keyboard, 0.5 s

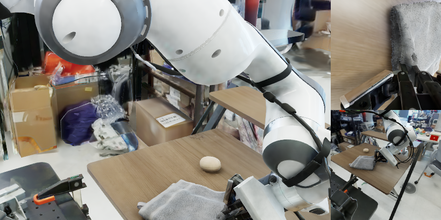R 129 563 723, -55 70 45, -54 -71 45, 11. Camera 592, 0 40 92, 100 0 0

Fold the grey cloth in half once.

> a9 r35 w2 k10 e3 l12 x11
